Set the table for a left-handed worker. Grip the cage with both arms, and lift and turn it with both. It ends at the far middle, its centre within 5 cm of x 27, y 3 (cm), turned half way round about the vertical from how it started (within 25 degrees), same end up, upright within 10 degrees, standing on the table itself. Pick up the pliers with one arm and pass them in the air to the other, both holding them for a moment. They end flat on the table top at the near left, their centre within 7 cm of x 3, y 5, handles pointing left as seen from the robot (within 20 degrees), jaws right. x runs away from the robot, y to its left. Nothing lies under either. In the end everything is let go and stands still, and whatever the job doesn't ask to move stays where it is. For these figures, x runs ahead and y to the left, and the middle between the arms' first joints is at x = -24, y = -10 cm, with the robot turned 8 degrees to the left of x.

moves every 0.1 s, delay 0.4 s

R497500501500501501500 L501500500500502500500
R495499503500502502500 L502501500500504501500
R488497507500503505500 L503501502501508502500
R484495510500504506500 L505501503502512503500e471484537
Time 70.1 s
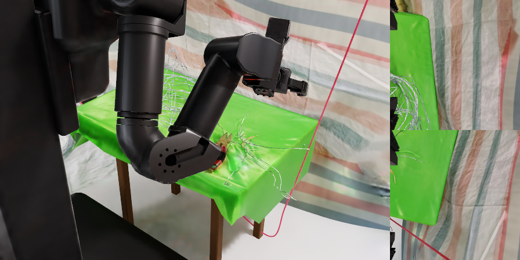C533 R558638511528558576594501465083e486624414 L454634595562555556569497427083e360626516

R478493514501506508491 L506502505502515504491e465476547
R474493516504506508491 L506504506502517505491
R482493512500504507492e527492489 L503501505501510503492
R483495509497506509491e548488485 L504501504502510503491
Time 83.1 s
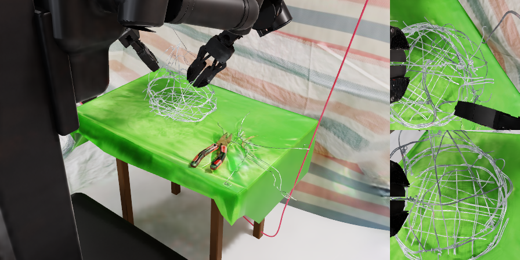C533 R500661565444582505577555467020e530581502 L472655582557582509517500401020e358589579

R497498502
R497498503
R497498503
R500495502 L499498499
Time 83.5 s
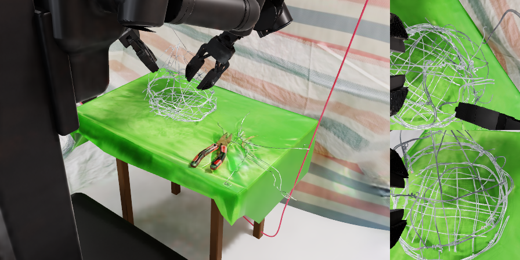C533 R500661565444582505577555468029e531581502 L472655583556582510517500402030e358589579

R501492502 L498498499
R507485502 L496495500
R512479501 L495493500
R513476497505501501500e525486478 L494490501
R512477493508501500500e536489461 L493488500
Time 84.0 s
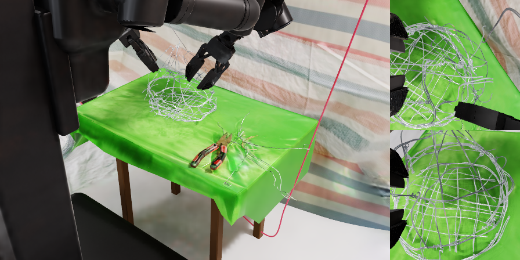C533 R500660565443582505577555468029e532580501 L472654582556582509517499401030e358589579

R509486481511499498500 L492486501
R498486481516498499500 L492485501500501500500
R492487481517499497500 L494486502499503501500
R486486482517499495500 L495487502498504502500
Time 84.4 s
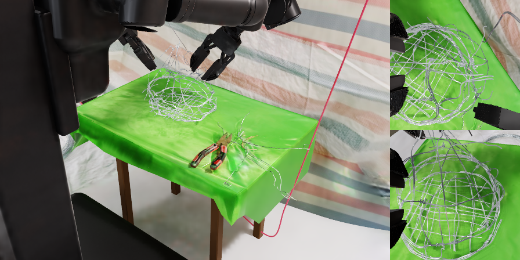C533 R507652563443582510576557469029e538577493 L469651581556583509517499401030e356586579

R483487483516500492500 L497489504497504503500
R482489484514501491500 L499490505497504504500
R479490486512501489500 L503491505496505504500
R478492487511501488500 L505492504495506504500
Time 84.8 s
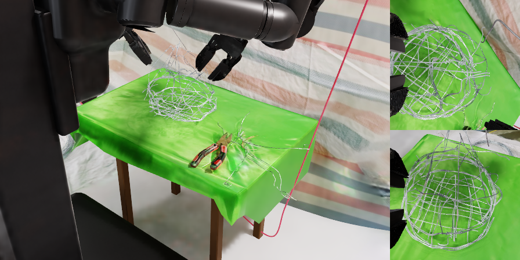C533 R508648556449581528580557482029e550579469 L467647581554584505513497401030e356583580

R476492490509502487500 L504493505495507505500
R476493491508502486500 L504494504495507505500
R474494494506502485500 L505493505495507504500
R474496494504502485500 L504494504495507505500e518484511
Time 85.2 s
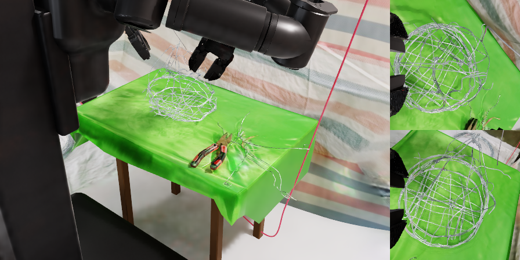C533 R504645551464582544589545488029e553580451 L466644582549587496506492401030e361582583

R471497498502502485500 L504494505496506505500e518480512
R472498500500502485500 L503494506496506505500
R472499504497501486500 L503495505496507505500
R475501507495501486500 L503495504496507505500
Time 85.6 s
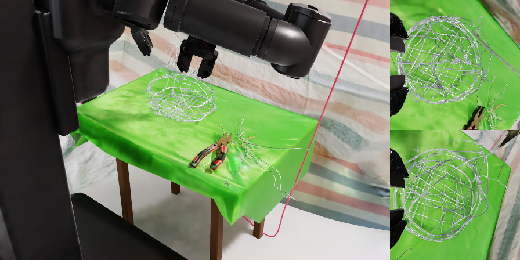C533 R498644549487584553596523486029e551583449 L467642583542589483497483401030e369581587

R480501512493501487500 L502496503496505505500e514478507
R484503512492500490500e491483555 L502497504497504504500e510477506
R489502512494500493500e498464547 L500498504499503503500
R496502510495500494500 L501498502499502501500
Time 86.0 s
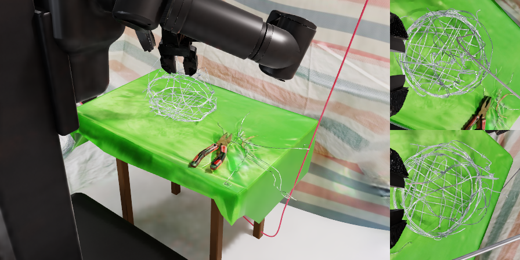C533 R490644550510586551598500482029e548588464 L468640584533591474489476404030e376575591

R497503508495500496500 L501499500499502501500
R497502507495500497500e495477524 Le503487502
R497501506496500497500e495476522 L501499500499501501500e502485502
R498500506497500497500 L499499503
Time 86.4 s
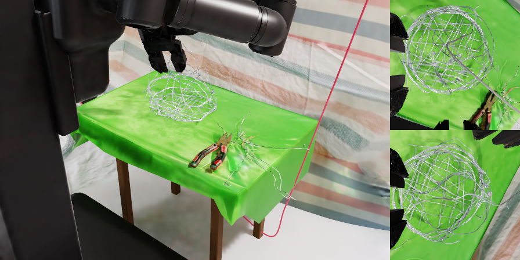C533 R485645554520588543598487482029e544583483 L469639585528591469486472405030e380569593

R498501503 L499499502
R497501503497500499500e496481513 L500499500499501500500
R496502503496500499500e494475517
R499499506 L501500501500501501500e502489501
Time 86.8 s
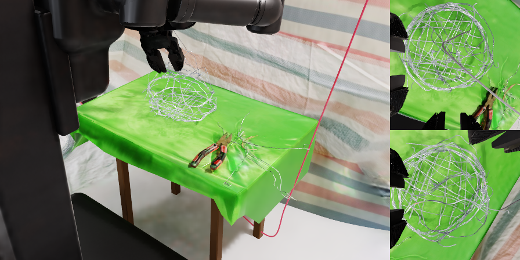C533 R484645556524590537597481483029e541575491 L469639586527591468485471405030e381566593

R500500503 Le502489501
Re498493504
R497500499e499494503
R498499499
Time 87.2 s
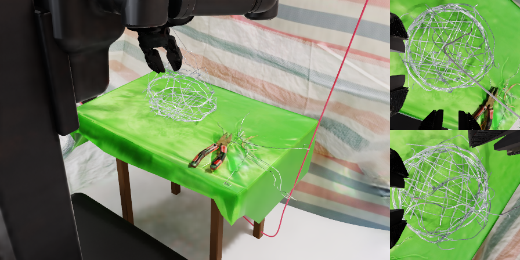C533 R483646558525590534596479484029e539570496 L469639585526591467484470406030e381564593

R497500499
R498500499
R498500499
R498500499
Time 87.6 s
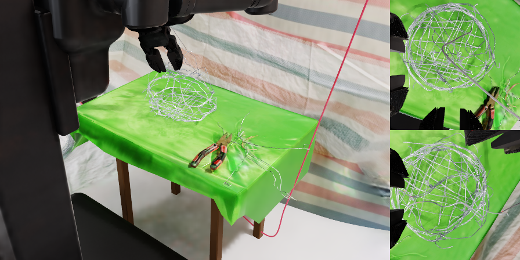C533 R483646558525590534596479484029e539568497 L469639586525591467484470406030e382562594

R498500499
R498500499
R498500499
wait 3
R500505502 L501504498
R501509504 L503509496
R504517506e495492508 L505517493499501500500
R504520507e494490510 L506520491
R507514506499501498500 L503517493
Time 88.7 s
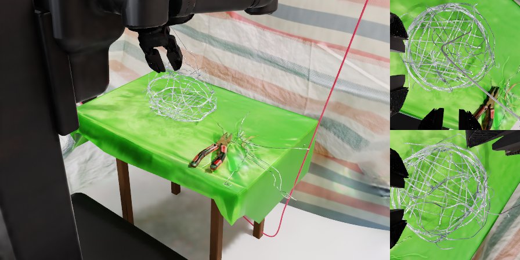C533 R483646558525591534597480484029e539567497 L469639586526591467484471406030e382563594

R506512505 L502513494
R504511505 L503512495e504499500
R504512503e497494504 L502512494e504499500
R503510502e497492505 L501509497
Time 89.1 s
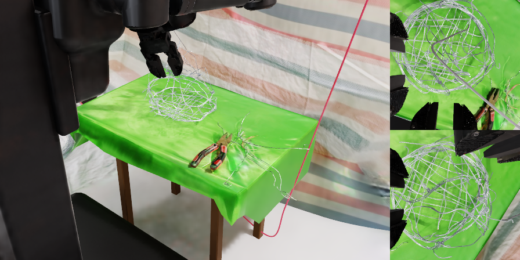C533 R484652560525591534596479484029e537566499 L471645583526591467483470406030e384565594

R505506503 L501507498
R503504502 L501505497
R502504502 L500505497
R502505502 L501506497
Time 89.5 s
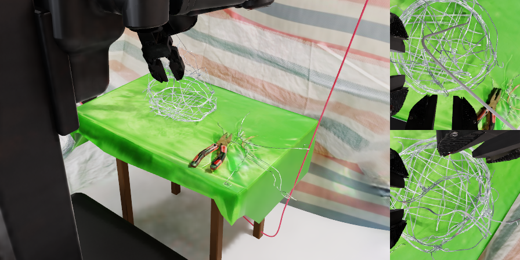C533 R485656562525591533596479484029e536565501 L473649582526591467483470406030e385566594

R502506502e498497503 L501507497
R501506502e498496503 L500507497
R502503502500500500471 L500504498500501500470
R502501501500500500471 L499502499500501500470
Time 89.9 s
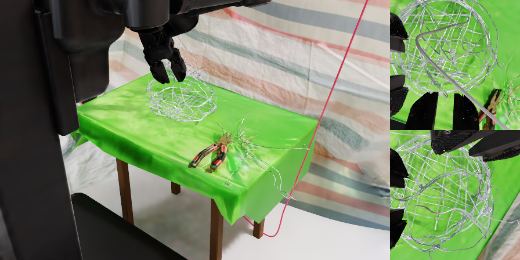C533 R486658563526591534596479483029e536564501 L473651581526591467483470406030e386566594

R501500500500500500479 L499501498500500500478
hold
hold
hold
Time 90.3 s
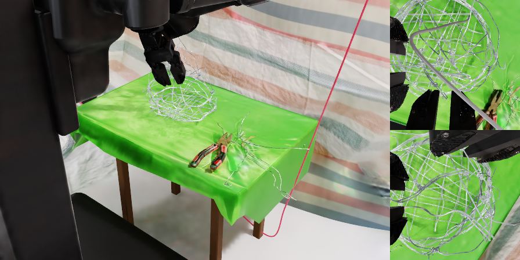C533 R486659563525591533597479484004e535564502 L473652581526591467483470406005e386567594

hold
hold
hold
hold
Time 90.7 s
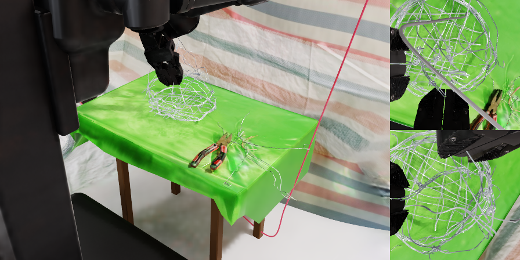C533 R486659563525591533596479484002e535563502 L473652581526591467483471406001e386567594

hold
R501496500 L500497500
R501492500 L500493500
R503484502501497499499 L501484500500497500500
R505477503501494499499 L503476500500494500500
R509474505501489500499 L506472500501489499500
R513474507501485500499 L507472499501484499500
R515477507501483500499 L509475498500482498500
R515480507501482500499 L509478497500482498500e488490500
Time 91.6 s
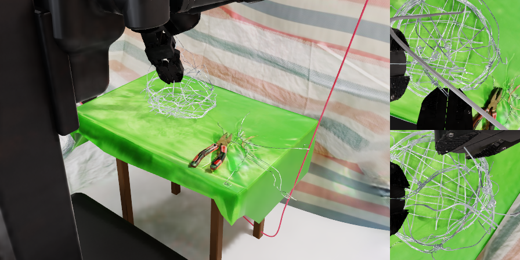C533 R487655563524591534597479488002e537559500 L473648579526591467487469406001e385566594

R515487507500482500499 L510485497500481498500e487492499
R514492508500482500499 L510491498500481499500
R514497508500482500499e506497490 L511495497500481499500
R514498508500483500499e506500490 L512497497500481499500
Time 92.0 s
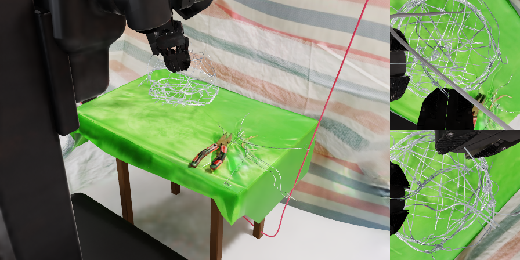C533 R492646565515591539597479511002e541551495 L474640578533591474510470405001e382565593

R513500508500483500499 L511498497500482499500
R512500508500482500499 L511498498500482499500
R512499509499482500499 L513497498500481499500
R513499509499483501499 L513497498501481499500
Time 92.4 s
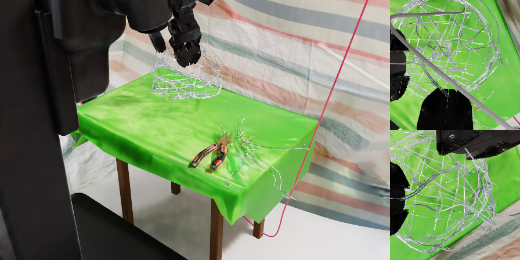C533 R499644569504591542591479537002e543547491 L478638576538591484534470411001e377565593

R512500510500483501499 L514498499501481499500
R512500510500483500499 L515498499500482499500
R512501510499483500499 L516498499500482499500
R511501511499482501499e502504497 L516498500500482499500e512517499
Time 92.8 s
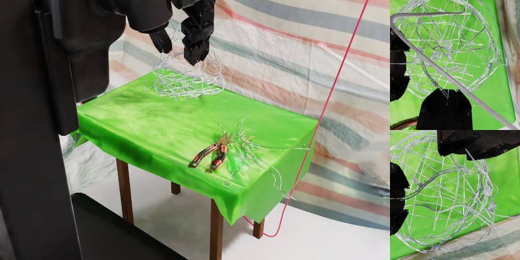C533 R504644573493591542578478559002e545545488 L482638575541591495556470423001e376567592

R511501512500482501499e502507498 L517497501500481499500e516518499
R510501512500483501499 L517497501500481499500
R510501513499483500499 L518497501501482499500
R510502514499483500499 L519497502501482499500
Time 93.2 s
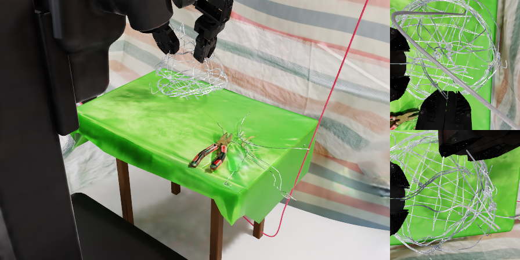C533 R510644578483591538559478578002e545545487 L487638574541591506574470440001e378571592

R509505514499482501499 L520500503501482499500
R508508514499482501499 L520502503500482499500
R507514515500482501499 L520509505500481499500
R507519516500482501499e488533521 L520514506501481499500e536506494
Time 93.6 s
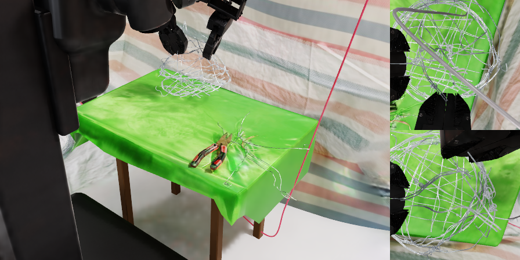C533 R514644584474591533538478590002e545547488 L493638575538591517588471462001e387578591

R505522512499485501499 L517517506501484499500e533501495
R503518512500489501499 L514513508502488499500
R502514510500491500499 L512510508501490499500
R501509505500495500499 L509504506501494499500
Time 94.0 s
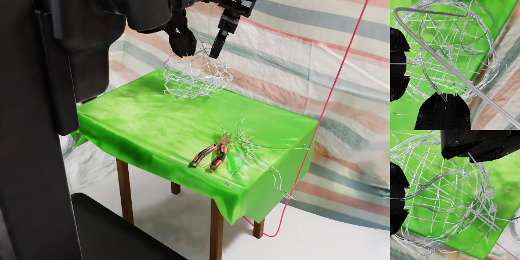C533 R518648590466591524512479597002e541554495 L499642575532591525595471487001e398583590

R499509502500497501499 L506504505501497499500e511489501
R499509501 L505504505501498499500e510486503
R498509502500498500499 L504503505502498499500
R498507501 L504502505
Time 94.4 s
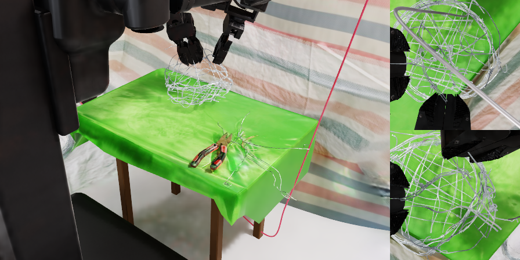C533 R519654594463591520501479598002e536564501 L503648577528591530596471499001e407584588

R499507500499498500499e495513502 L505502504501498499500
R499506500e496513501 L505500504e508489501
R497506500 L503501504e507487502
R496507499 L501503504
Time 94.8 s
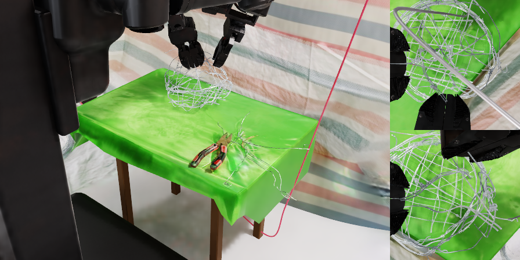C533 R519656594463591520499478598002e534567503 L503651577527591530596471501001e410582588

R496507498 L501504503
R496506498 L500503503
R495505497 L499502502e502496501
R496504497 L499502502e502495501
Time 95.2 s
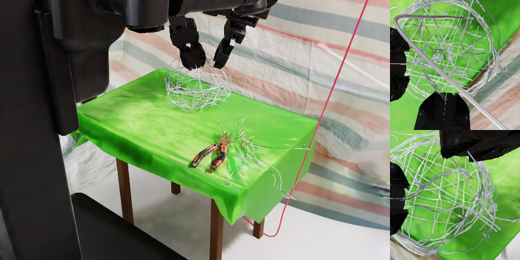C533 R520658595463591519498478598002e532570503 L505651578528591531595470502001e411580588

R496503497 L498502502
R496503497 L498502502
R496503497 L499502502
R496503497 L499502502
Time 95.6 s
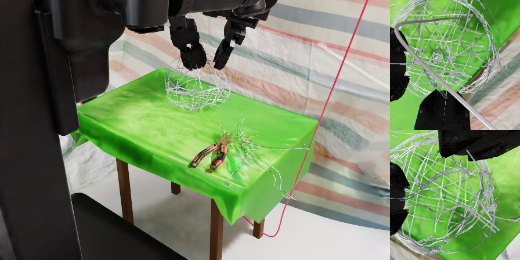C533 R520659595463591520498478598002e532571504 L505652578528591531595470502001e412579588

R496503497 L499502502
R496503497 L499502503
R496503497 L499502503
R496503497 L499502502
R496503497 L499502502
R496503497 L499502503
R496503497499499500532 L498502503500499500531
R496503497499499500532 L499502502500499500531
R498502499500499501526 L499501502501499500525
R501500501501500500511 L501499502501500500511
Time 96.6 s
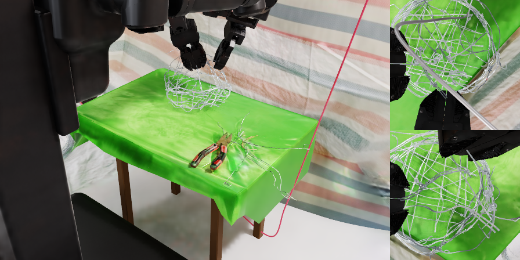C533 R520659595463591519498478598002e532571504 L505652578528591531595470501001e412579588

L502498501
R500498501 L502498501
R502498501 L502497502
R502498501 L502497502
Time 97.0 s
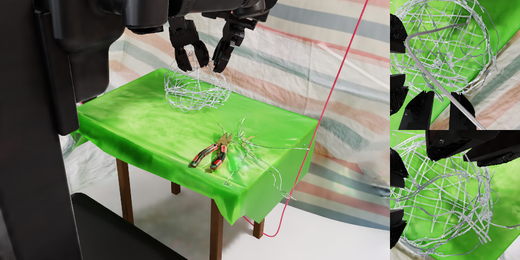C533 R519660594462591518497479598032e532571504 L504653578528591531595470502030e412579588

R502498502 L502497502
R503495501 L502495501
R505491500 L501492500
R508483498 L499487497
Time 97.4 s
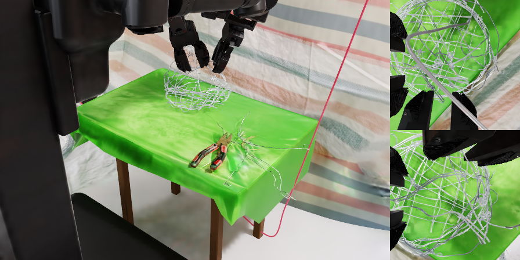C533 R518660594462591518497479598032e532571503 L504653578527591531596471502031e412579588

R510477497 L497483496
R510477493499504500500 L496481496501501499500e500480505
R507479489498508500500 L494480495501503499500e499477506
R503486484498512500505 L491485494503506499500
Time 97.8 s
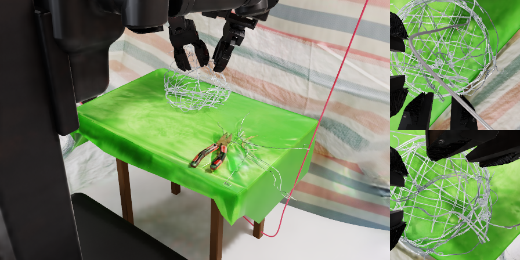C533 R520657593462591518497479598032e534569502 L503651577527591531596471502031e412577589

R499493480497515500505e521486471 L489491493504508499500
R496498476495516499508e518491473 L487500491505511499509
R493497478496516500506 L488503491505513498509
R493498479497516500507 L486507491505514499511e487488505
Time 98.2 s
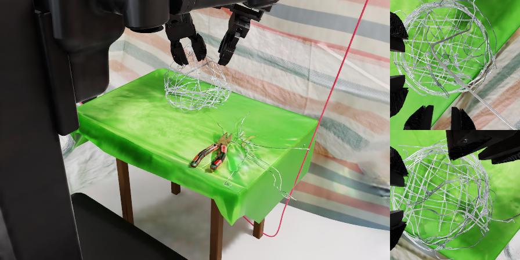C533 R524650589464591520509482598033e541563495 L501644574529590531595470497031e411572590

R497500478496517500505 L485507492506514499507e488488504
R497501478496517500506 L485506493506514499509
R498501479496517499505 L485508492506514499507
R497502478496517499507 L485508492506513499510
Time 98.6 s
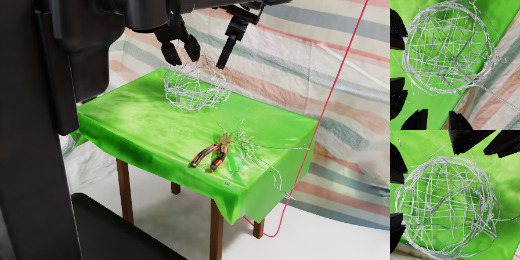C533 R523651579470593522533488594041e547559486 L496646569536588531593469479040e405569592

R497502479496517499505 L485508491506514499507
R498504478496518500506 L485507491506514499509
R498506478496518500505e504515490 L485507492506514499507
R498506478496517500507e503518490 L485508491505514499509
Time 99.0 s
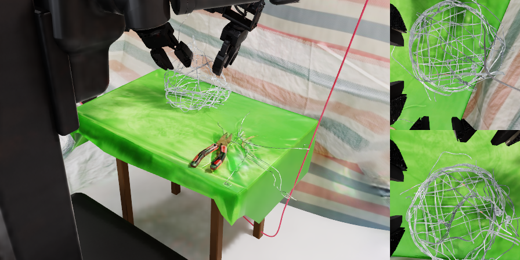C533 R523653569477595522556494583048e550558480 L490649565544585530586471458049e400566593

R496506478496517500505 L485508492505514500507e482500501
R498507479496518500506 L485508491506514500509e482502501
R499508479496518500505 L486508491506513499507
R500509479496518500507 L485509489505514499509
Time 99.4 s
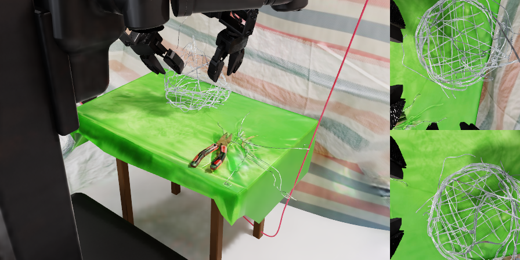C533 R522656559483596521575499566054e551561477 L485652561551582527575473439058e395565594

R500509479496518499505 L485508491505514499506
R501510479496518499506 L485508492505514499508
R501511478496518500500e502505488 L485508491505514499506
R502513478496519500505e503501486 L485508492506513499508
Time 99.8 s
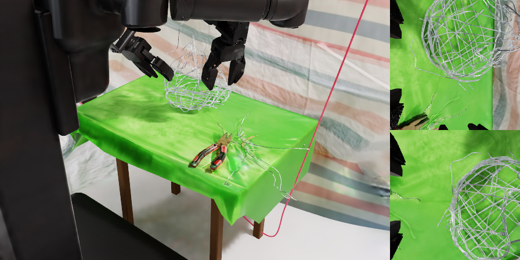C533 R521659549489598518589502545061e552568474 L479655556557579522560478423067e388564594

R504514476495519499500 L486508492506513499505
R503514476495518499500 L486508491505514499506
R501516475495518499500 L486508491506514499500e484499498
R499517475495518499500 L485508493506514499500e484501498
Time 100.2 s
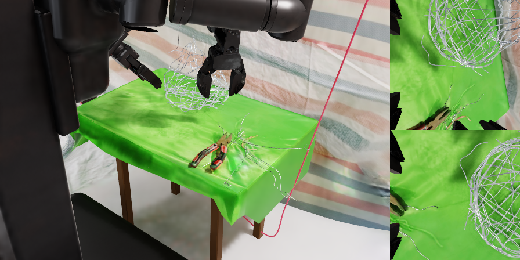C533 R520663540493599515598504520067e552573469 L474658552562577516543484411075e384563594

R499517474495518500500 L485508491505514499500
R499516476495516500500 L487507493505512499500
R499515480496514500500 L490506495505510499500
R498512484497511500500 L491505496504508500500
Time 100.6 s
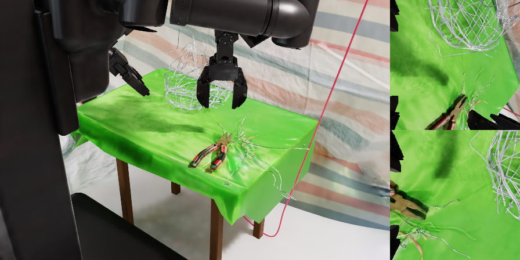C533 R521669531498600510600503493069e553575463 L468661547566575508524490403081e380562593

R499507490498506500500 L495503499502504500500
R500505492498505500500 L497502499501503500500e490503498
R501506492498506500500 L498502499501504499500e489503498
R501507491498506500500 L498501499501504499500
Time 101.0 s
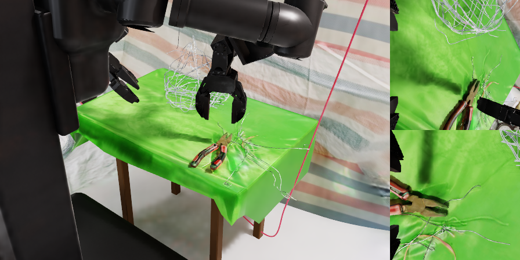C533 R520675523499600505596502473069e553578457 L464664544567574503509496400081e377562593

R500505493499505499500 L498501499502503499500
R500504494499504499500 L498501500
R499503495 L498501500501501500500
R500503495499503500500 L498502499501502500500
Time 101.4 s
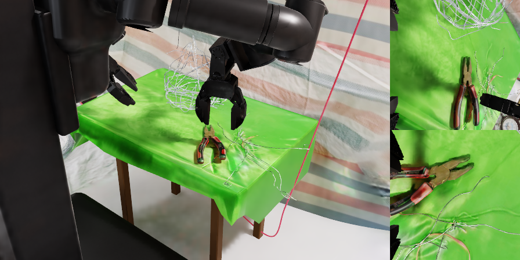C533 R520677520499600502594502466069e553579455 L462664542568574500504497400081e375562592

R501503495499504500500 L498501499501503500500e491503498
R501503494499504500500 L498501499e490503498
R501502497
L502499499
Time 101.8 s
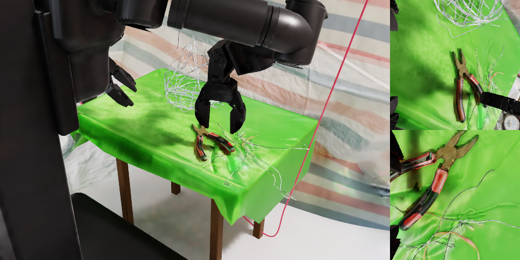C533 R520678518500600501592501461069e553580453 L461665542568573500501499400081e374562592

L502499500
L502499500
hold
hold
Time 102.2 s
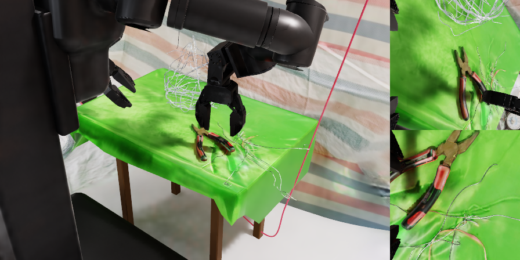C533 R520679517500600501591501458069e553580452 L461666542568574499500500400081e372563592

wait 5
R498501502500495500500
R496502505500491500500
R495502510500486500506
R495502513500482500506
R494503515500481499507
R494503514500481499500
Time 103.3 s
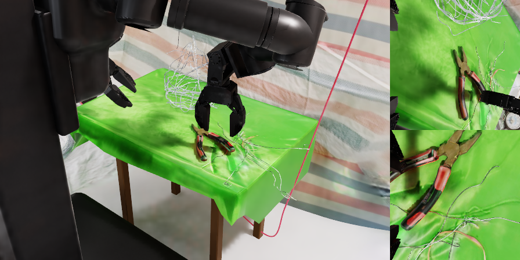C533 R519680518499600500593501464069e552581455 L461665542568574499499500400081e372563592

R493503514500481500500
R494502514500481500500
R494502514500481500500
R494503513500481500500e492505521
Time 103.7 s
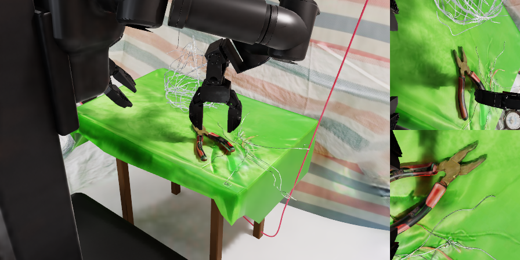C533 R516681523500600500600500490076e551581464 L461665542568573499499500400081e372563592

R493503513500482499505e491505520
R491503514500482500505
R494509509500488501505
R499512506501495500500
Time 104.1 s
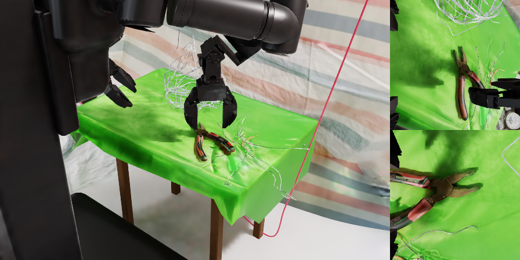C533 R513683528500600500598500518076e548582474 L461665542568573499499500400081e372563592

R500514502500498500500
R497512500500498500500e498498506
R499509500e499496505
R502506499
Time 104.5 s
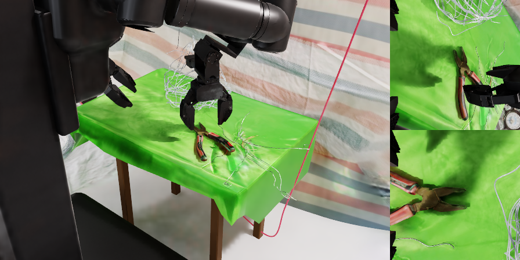C533 R511686532500600500594500535082e545583480 L461665542568573499499500400081e372563592

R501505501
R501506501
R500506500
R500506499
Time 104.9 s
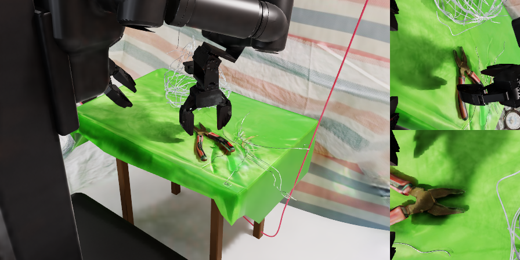C533 R510690532500600500593500536082e544584481 L461665542568573499499500400081e372563592

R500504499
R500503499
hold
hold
